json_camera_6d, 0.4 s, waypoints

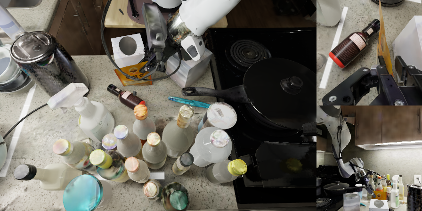R -52 -131 580, -63 37 68, -18 -92 33, 23. Camera 592, 0 -45 -90
{"arm": {"position": [-0.052, -0.131, 0.580], "rotation": [-0.757, -0.084, -0.648, -0.184, -0.924, 0.334], "gripper": 0.023}}

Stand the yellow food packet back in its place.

{"arm": {"position": [-0.058, -0.124, 0.573], "rotation": [-0.830, -0.007, -0.557, -0.213, -0.920, 0.329], "gripper": 0.023}}
